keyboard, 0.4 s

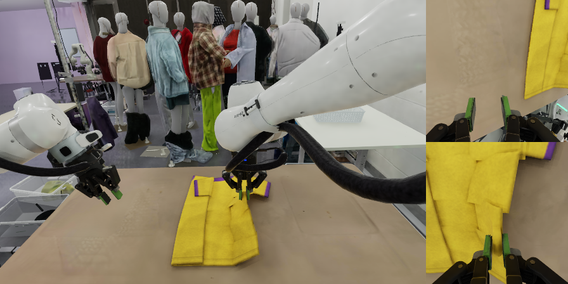R 71 464 598, -1 100 0, 100 1 -4, 12. L -331 441 582, 42 91 -2, 91 -42 -5, 35. Camera 567, -2 42 91, 100 6 0

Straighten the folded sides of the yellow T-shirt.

R> a79 r6 w4 l8 x12 L> x1
